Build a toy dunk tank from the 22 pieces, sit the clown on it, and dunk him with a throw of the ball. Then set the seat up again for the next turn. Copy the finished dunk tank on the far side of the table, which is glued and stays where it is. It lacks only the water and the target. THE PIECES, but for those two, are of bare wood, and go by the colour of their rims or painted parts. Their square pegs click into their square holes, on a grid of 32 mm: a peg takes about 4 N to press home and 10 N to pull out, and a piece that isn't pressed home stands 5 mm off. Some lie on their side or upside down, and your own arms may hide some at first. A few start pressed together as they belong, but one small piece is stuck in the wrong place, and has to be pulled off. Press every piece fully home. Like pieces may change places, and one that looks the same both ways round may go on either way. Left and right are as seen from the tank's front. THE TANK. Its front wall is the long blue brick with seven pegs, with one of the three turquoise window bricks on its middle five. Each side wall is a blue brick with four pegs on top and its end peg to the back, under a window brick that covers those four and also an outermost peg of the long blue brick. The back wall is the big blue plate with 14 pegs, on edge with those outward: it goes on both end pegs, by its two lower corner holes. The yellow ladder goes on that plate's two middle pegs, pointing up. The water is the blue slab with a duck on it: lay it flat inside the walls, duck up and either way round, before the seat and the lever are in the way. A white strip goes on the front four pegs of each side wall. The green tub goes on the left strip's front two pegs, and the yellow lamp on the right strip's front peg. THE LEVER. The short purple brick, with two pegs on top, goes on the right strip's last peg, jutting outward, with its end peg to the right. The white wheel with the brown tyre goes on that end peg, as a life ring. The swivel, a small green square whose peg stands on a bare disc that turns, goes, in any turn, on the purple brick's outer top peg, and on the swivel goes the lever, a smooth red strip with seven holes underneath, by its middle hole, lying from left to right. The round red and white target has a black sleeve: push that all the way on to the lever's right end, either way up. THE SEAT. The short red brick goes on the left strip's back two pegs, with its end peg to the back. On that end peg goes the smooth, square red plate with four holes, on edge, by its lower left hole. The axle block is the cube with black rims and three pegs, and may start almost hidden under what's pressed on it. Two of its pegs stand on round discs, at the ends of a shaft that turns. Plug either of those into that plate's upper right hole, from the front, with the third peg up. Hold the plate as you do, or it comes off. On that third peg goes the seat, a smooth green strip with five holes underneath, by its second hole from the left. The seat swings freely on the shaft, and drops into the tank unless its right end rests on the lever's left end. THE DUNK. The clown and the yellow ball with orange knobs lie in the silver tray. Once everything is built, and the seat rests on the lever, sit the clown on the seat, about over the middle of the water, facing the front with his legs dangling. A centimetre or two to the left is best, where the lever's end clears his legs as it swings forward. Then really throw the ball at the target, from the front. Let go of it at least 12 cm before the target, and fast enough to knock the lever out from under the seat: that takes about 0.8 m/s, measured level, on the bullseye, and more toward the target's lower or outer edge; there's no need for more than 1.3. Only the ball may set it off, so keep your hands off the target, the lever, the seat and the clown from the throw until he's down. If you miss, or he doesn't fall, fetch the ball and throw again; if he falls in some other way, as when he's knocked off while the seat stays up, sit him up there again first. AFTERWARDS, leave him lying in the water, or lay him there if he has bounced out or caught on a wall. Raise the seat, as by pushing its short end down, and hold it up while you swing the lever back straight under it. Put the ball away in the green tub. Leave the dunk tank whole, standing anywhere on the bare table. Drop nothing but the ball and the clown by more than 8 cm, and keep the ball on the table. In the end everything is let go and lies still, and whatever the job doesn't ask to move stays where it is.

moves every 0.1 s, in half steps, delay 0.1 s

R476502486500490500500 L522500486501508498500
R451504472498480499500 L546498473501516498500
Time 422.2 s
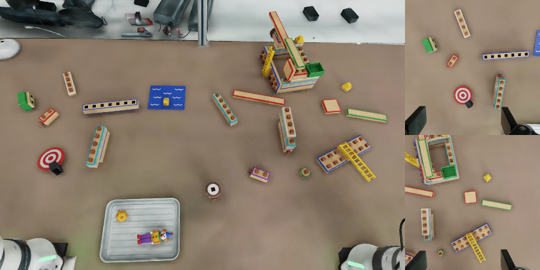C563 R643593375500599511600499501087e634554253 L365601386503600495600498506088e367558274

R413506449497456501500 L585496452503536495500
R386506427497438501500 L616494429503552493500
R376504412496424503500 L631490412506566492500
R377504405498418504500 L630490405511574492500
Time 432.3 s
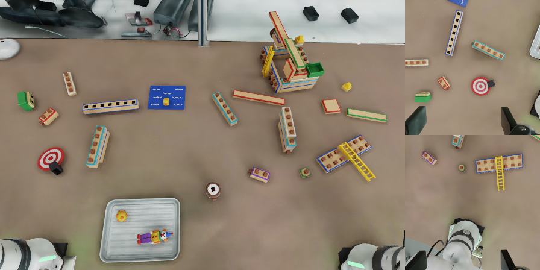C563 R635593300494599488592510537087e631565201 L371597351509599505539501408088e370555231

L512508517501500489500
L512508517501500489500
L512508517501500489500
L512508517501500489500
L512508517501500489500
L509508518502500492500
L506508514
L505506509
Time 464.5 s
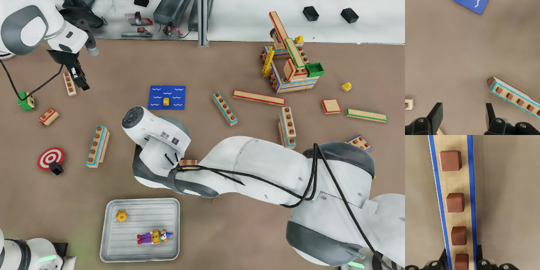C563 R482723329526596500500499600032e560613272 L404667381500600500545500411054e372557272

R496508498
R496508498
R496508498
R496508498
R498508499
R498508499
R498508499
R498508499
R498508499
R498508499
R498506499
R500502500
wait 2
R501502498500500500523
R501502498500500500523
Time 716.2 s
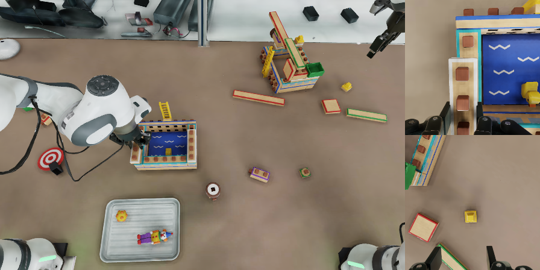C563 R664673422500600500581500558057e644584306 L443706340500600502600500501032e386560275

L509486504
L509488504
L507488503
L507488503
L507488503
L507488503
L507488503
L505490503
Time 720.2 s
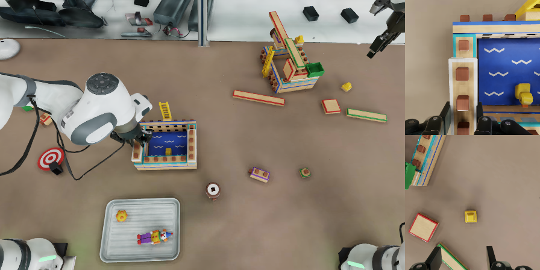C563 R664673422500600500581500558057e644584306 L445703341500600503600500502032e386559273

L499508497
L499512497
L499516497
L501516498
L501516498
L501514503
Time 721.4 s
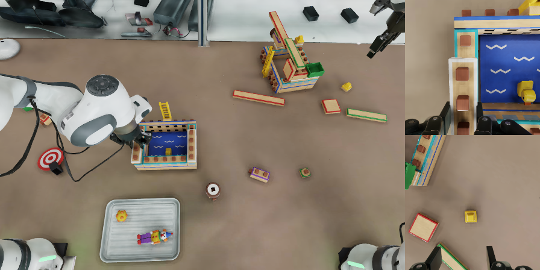C563 R664673422500600500581500558057e644584306 L444704339500600502600500502032e386559273

L508510515
L514510518
L517510510
L518510504
L521510499
L514512502
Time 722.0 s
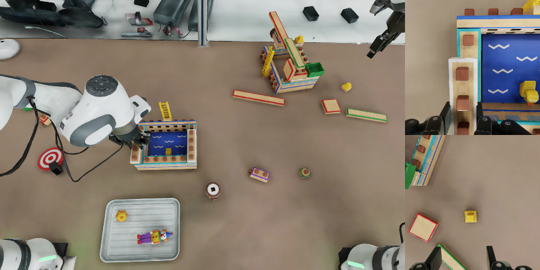C563 R664673422500600500581500558057e644584306 L444705339500600502600500502032e386559273

L507514508
L506516512
L506516512
L506514512
L506514512
L506512512
L506512512
L506512512
L506512512
L506512512
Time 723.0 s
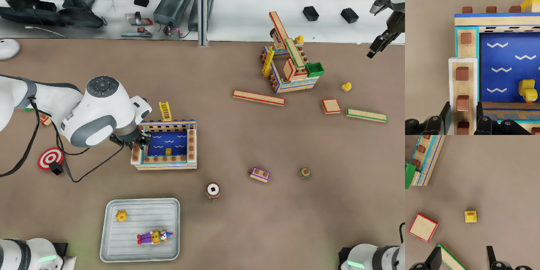C563 R664673422500600500581500558057e644584306 L444705339500600502600500502032e386559274

L504512511
L501510507
L502506505
L503504504
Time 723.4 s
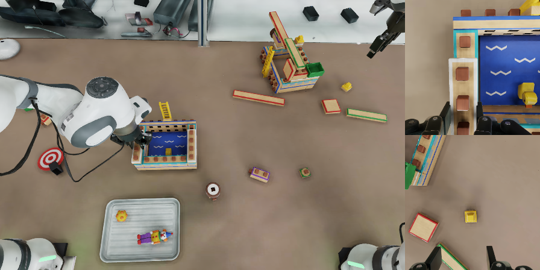C563 R664673422500600500581500558057e644584306 L444706340501600503600499502032e386560275

L504504502
L504504502
L504504502
L504504502
L504504502
L503504499
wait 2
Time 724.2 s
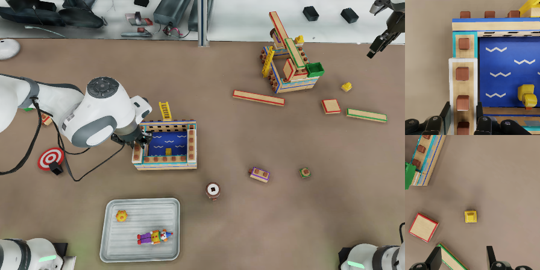C563 R664673422500600500581500558057e644584306 L445707340501600503600499502031e387560275

L501496498
L501494498
L501494498
L499506493497502501490
L496518489
L494530484495500502490
L493542479494500504490
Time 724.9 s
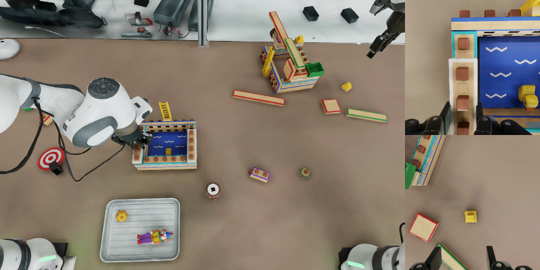C563 R664673422500600500581500558057e644584306 L445707340501600503600499502031e387561276

L490554475492500503490
L488566470489500504490
L488564470490500502490
L488560470489500504490
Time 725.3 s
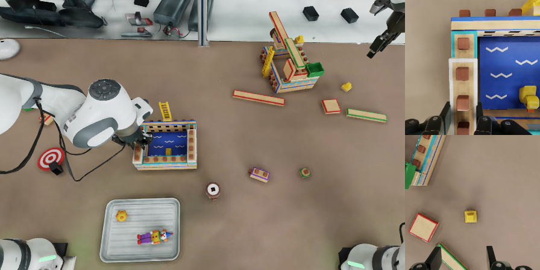C563 R664673422500600500581500558057e644584306 L445709340500600503600500502032e387561277

L500500500500500500490
hold
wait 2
L500500500500500500524
L500500500500500500524
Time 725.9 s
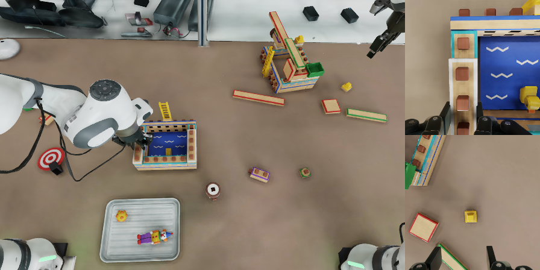C563 R664673422500600500581500558057e644584306 L445709340500600503600500502032e387561277

L500500500500500500524
L500500500500500500519
L502498501500500500507
L502496501
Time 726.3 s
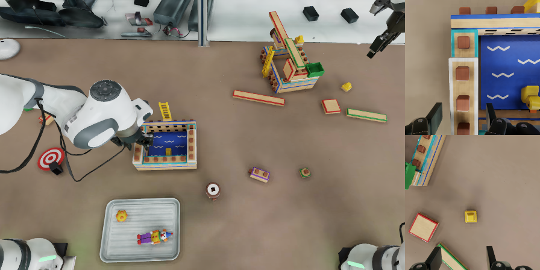C563 R664673422500600500581500558057e644584306 L444710340500600503600500502056e387561277

L501494503
L502494501
L502496501
L502496501
L502496501
L502496501
L502496501
L502496501
L500496500
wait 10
L499472497
L499448497
L469428505501504498500
L438414513503508495500
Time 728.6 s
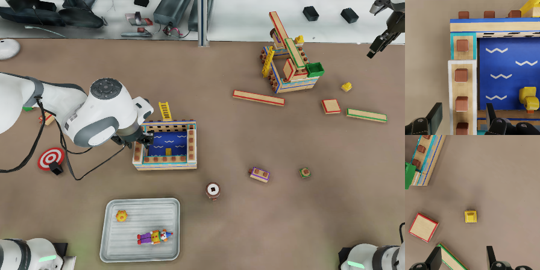C563 R664673422500600500581500558057e644584306 L445708341500600503600500502056e387561277

L392432526503516488500
L354456532506522487500
L330484531508528484532
L326498534510530483532
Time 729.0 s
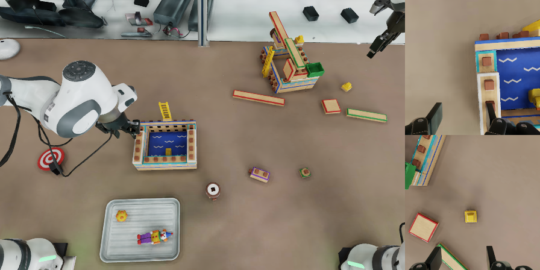C563 R664673422500600500581500558057e644584306 L436698346503600504600497496056e382557269

L336504532514532480532
L347504533516534481521
L356502533518536482509
L359500534519536483500
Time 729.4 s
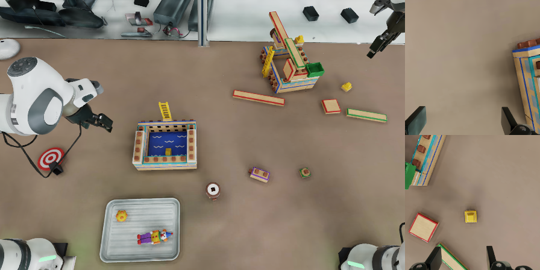C563 R664673422500600500581500558057e644584306 L408700355516599507596486477088e376556267

L361498535522536482500
L360500537524536483500
L357504540524538483500
L356506546523540480500
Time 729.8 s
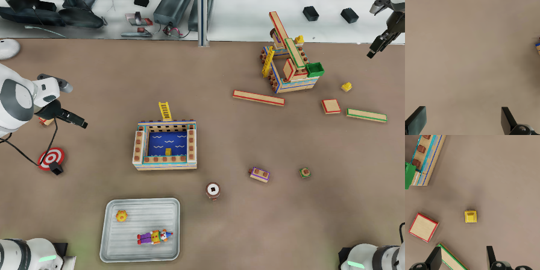C563 R664673422500600500581500558057e644584306 L387700360526596513589481458088e371556268

L352510558526540479500
L348516567528540478500
L345522572530540479500
L345526574531540482500
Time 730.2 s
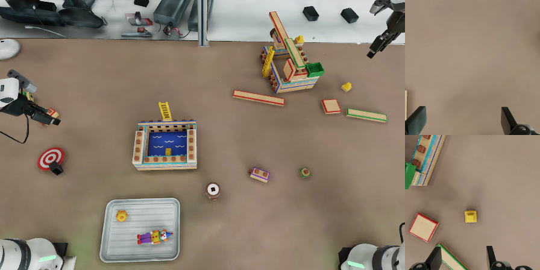C563 R664673422500600500581500558057e644584306 L364699366539590518575480437088e364558273

L344528576531538482500
L343528577533536483500
L342528579534532481500
L339528580535530483500
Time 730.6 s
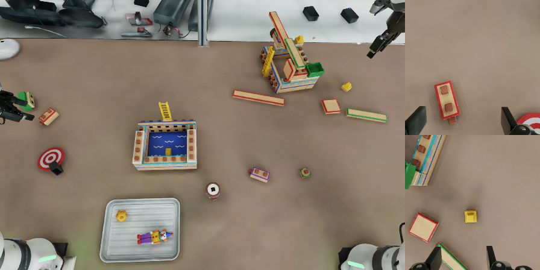C563 R664673422500600500581500558057e644584306 L341700374551584521559484421088e354564284

L339528580535528483500
L341528581534526485500
L352528577528522487500
L362530574526518488500
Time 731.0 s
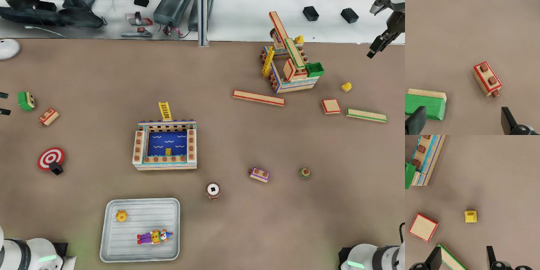C563 R664673422500600500581500558057e644584306 L317701382560576524547492412088e340576294

L405540563521514493500
L442548556516512494500
L481548544512508497500
L504540538510506498500
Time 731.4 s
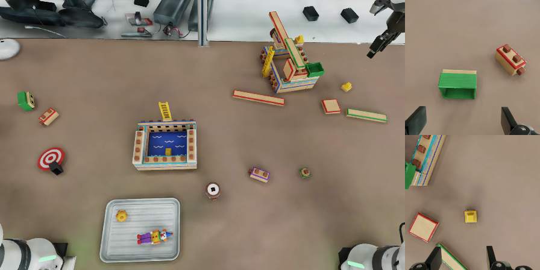C563 R664673422500600500581500558057e644584306 L304706390564572526541496409088e330588300

L508524526510502498500
L500514518509500500500
L491508514509500500500
L489506513509500500500
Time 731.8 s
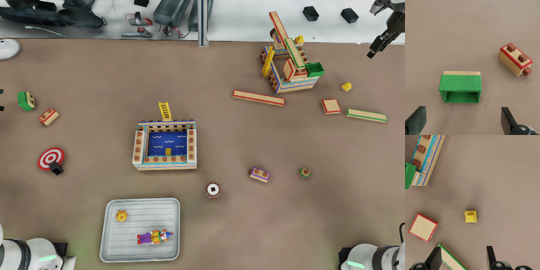C563 R664673422500600500581500558057e644584306 L306709392565571525539496408088e329591303

L489506513509500500500
L490508511509500500500
L490508511509500500500
L491510509509500500500
L491510509509500500500
L491510509509500500500
L491510509509498500500
L491510509509498500500
L491508509507498499500
L491506509507498499500
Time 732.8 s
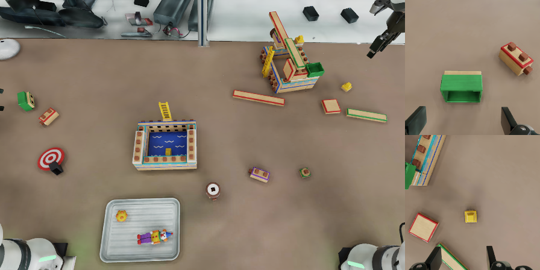C563 R664673422500600500581500558057e644584306 L305709392565572525539497408088e329592303

L491506509507498499500
L491506509507498499500
L503520517507498499500
L516534526509496500500
L530548530506496501500
L538552532506496501500
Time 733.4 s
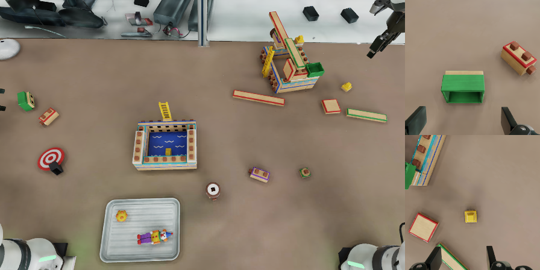C563 R664673422500600500581500558057e644584306 L306711394565571526539498408088e329593303

L538548527
L533540520
L526532515
L519524511
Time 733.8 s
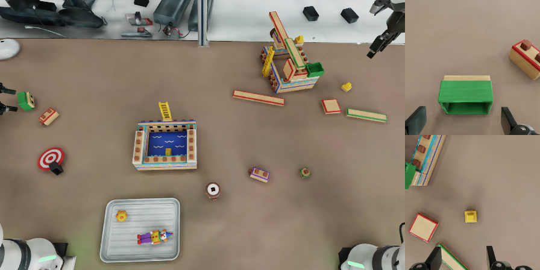C563 R664673422500600500581500558057e644584306 L312718397565571527539499408088e329596306

L515520510
L512516508
L513516506
L514516507
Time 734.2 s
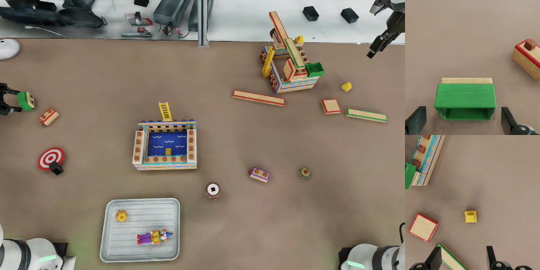C563 R664673422500600500581500558057e644584306 L314720398565571527539499408088e330597307

L516518508
L514516507
L511514505
L507510503
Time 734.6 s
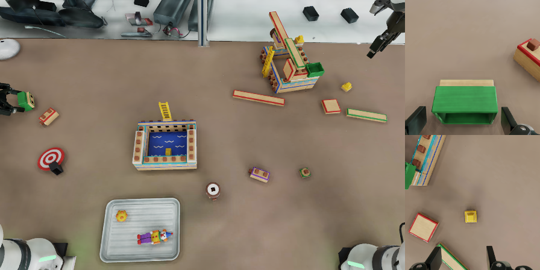C563 R664673422500600500581500558057e644584306 L315722399565571527539499408088e330598308

L505506503
L505504504
L505504504
L505504504
L505504504
L505504504
L504506500
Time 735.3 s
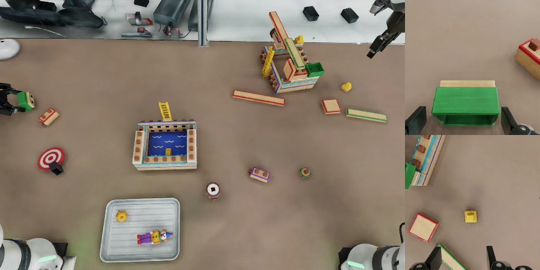C563 R664673422500600500581500558057e644584306 L315722400565571528540500408088e330598308

L504506497
L503504495
L502500496
L502500496
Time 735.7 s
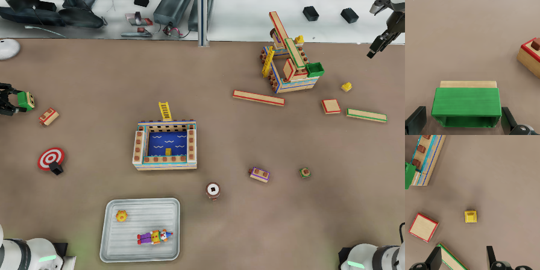C563 R664673422500600500581500558057e644584306 L316723400564571529540500408088e330598308

L502500496
L502500496
L502500496
L502498496
L502498496
L501496498
L501496498
L501496498
L502492496
L503490495
L503488493499502497500
L504484491
L504484491
L504484491
L504484491
L504484491
L502484492
L500486491
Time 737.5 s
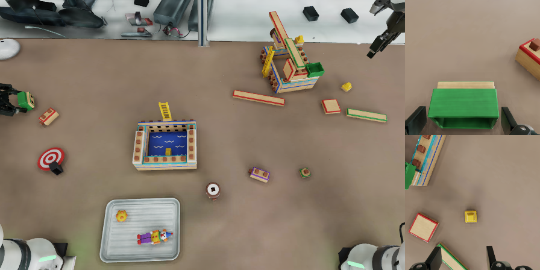C563 R664673422500600500581500558057e644584306 L317723400565570528540500408088e330598308

L498492490
L498496490
L497498492
L497498492
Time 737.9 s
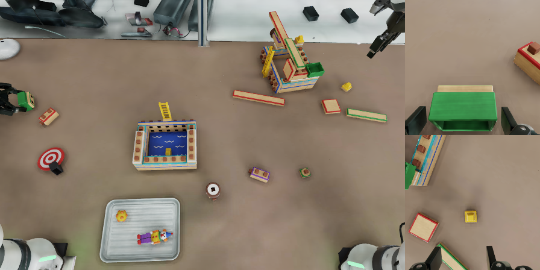C563 R664673422500600500581500558057e644584306 L317722399565570528540500408088e331597308

L497498492
L497498492
L497498492
L496498494
L496496494
L496496494
L496498494
L496498494
L496498494
L496498494498500499460
L496498494498500499460
L496498494498500499460
L496498494500500500460
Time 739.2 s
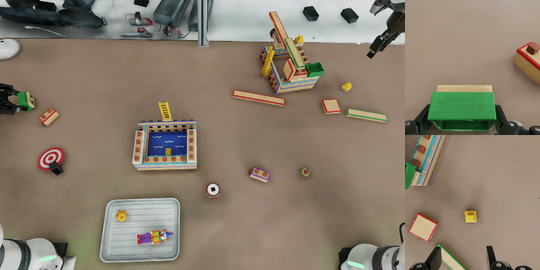C563 R664673422500600500581500558057e644584306 L317722399566570528540500408069e330597308

L498498495499500502460
L497498496499500502460
L499500497499500502460
hold
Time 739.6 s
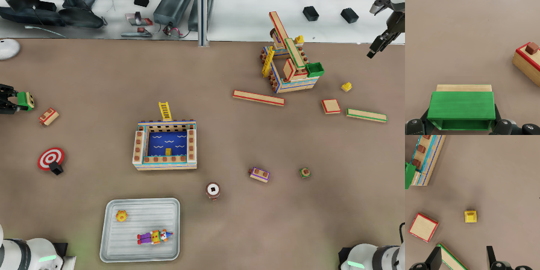C563 R664673422500600500581500558057e644584306 L317721399566570528540500408064e330597307

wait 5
L496476498
L496450498
L511414490499502506490
L527388480497502510490
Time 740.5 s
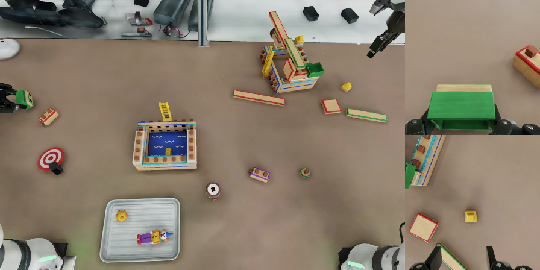C563 R664673422500600500581500558057e644584306 L316718399565570529540501408064e332594306

L566398461495502520490
L598416443493500528490
L626446427493500537490
L641462415493502541490
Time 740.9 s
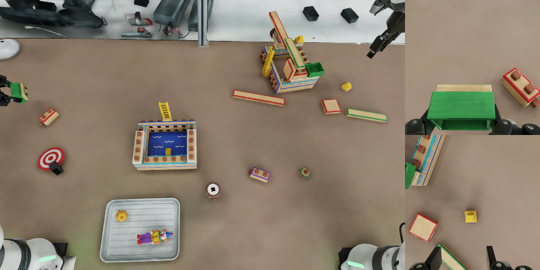C563 R664673422500600500581500558057e644584306 L324704396559576529538506408064e340580299

L645472410494502546490
L642472408494504550490
L631470417494504550490
L622468426494504548490
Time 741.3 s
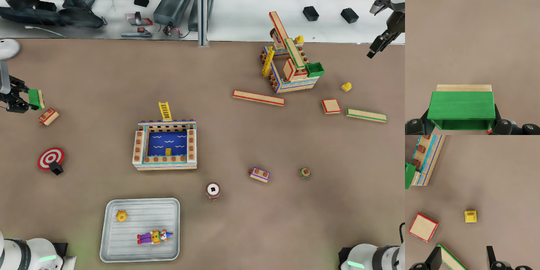C563 R664673422500600500581500558057e644584306 L345701385539588525533512406064e356565287

L610468438497502543490
L599470446498502541490
L583474456499502535490
L574476467499502530490
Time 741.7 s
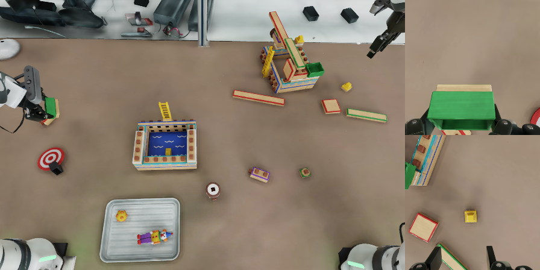C563 R664673422500600500581500558057e644584306 L363698374517596521526516405064e366558274

L566476474499500526490
L563476479499500526490
L570474478500500529490
L581474475499502530490
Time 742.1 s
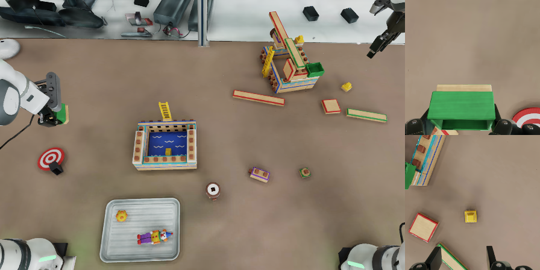C563 R664673422500600500581500558057e644584306 L373697367502598518520517404064e370556267

L592472466494502535490
L598468463493502539490
L610462460492502545490
L621456461491504551490
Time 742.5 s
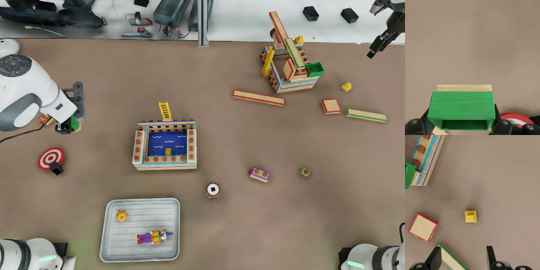C563 R664673422500600500581500558057e644584306 L384696360487598514515516402064e372555264

L635452463492504554490
L646454464489504555490
L656460466488504552490
L663474470486504549490
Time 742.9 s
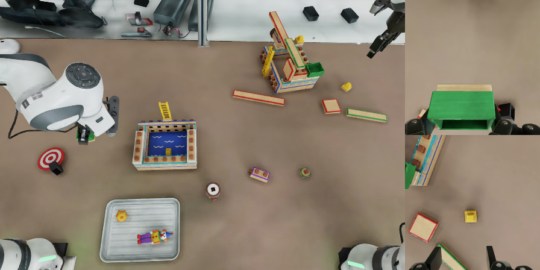C563 R664673422500600500581500558057e644584306 L404689345458590508506511401064e379555261

L669488472485502544490
L671498471483500541490
L663512474486496533490
L654522479486496529490
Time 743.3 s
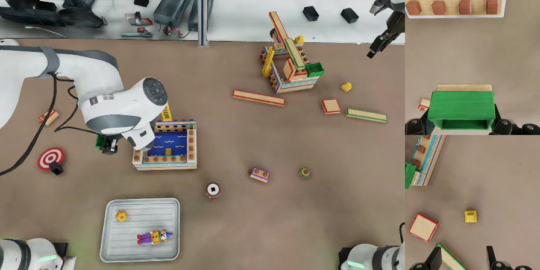C563 R664673422500600500581500558057e644584306 L425683334438578504499505400064e390560271

L613550497491494518490
L577572510497494510490
L543572521500494504490
L526560524501494503490
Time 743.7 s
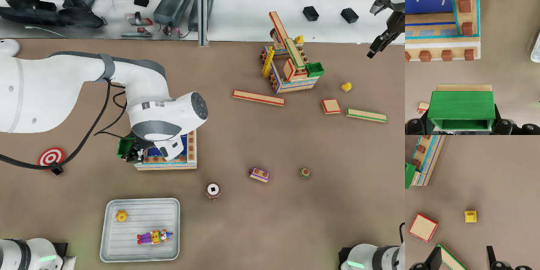C563 R664673422500600500581500558057e644584306 L439689330431572501499500400064e401568283

L524536525
L528520525503496499490
L528512525505496498490
L528510525505496498490
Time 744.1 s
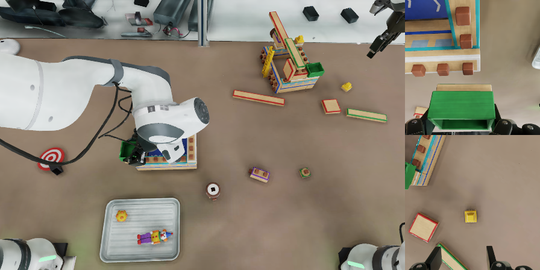C563 R664673422500600500581500558057e644584306 L439693330429571499499498400064e403572286

L526510524505496498490
L527510522504496497490
L525510521
L525512521
L525512521
L525512521
L525512521
L525512521
L524512520
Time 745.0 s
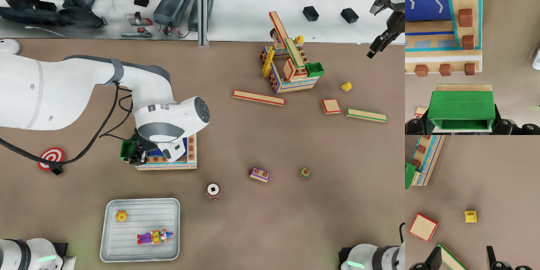C563 R664673422500600500581500558057e644584306 L439693330430571499500499400064e403572286

L519510516
L512506508
L505502503
L500496500
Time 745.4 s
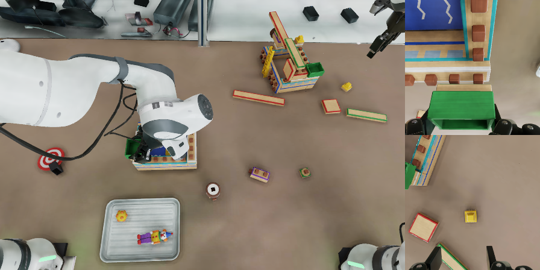C563 R664673422500600500581500558057e644584306 L442695333431572499501500400064e404574289

L496492498
L495490497
L495488497
L495488497
L493488497
L493490497
L493490497
L493490497
L494490495502500501490
L494490495502500496490
L494490495502500492490
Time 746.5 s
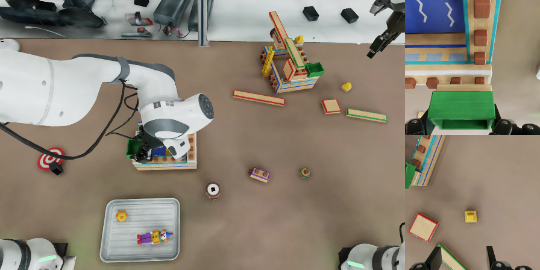C563 R664673422500600500581500558057e644584306 L443696333431572499502500400064e405575290

L494490495503500490490
L492488494502500487490
L487486489502500486490
L485484486501500485490
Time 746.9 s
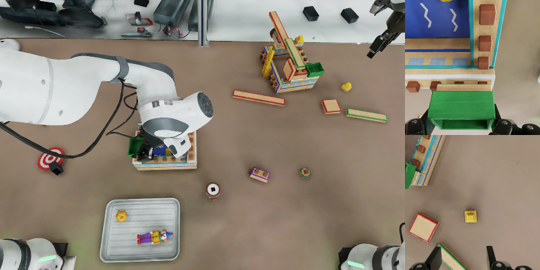C563 R664673422500600500581500558057e644584306 L444697334433574499502500400064e404575290

L481482480501500485490
L481480475499500488490
L481480471498500490490
L483482470496500494490
